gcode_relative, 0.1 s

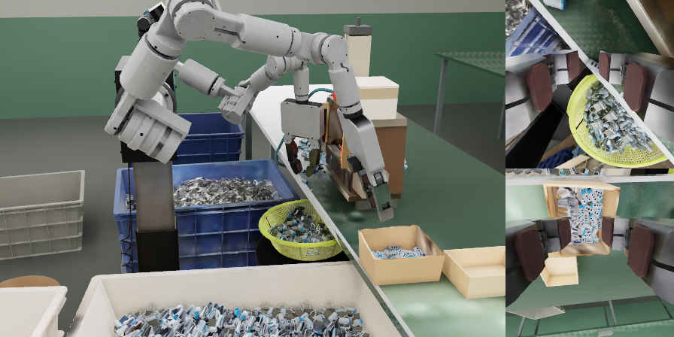R 596 -518 175, 35 8 -93, 0 100 8, 53. L 549 141 39, 8 14 -99, 75 -66 -3, 40. Camera 84 -1769 769, 13 93 -34, 99 -14 0

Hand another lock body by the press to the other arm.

T1 G91 G1 X0.0 Y0.0 Z0.0 A0.0 B0.0 C0.0 S50.2
T2 G91 G1 X-0.3 Y-0.6 Z-0.7 A0.4 B-0.5 C4.4 S36.6
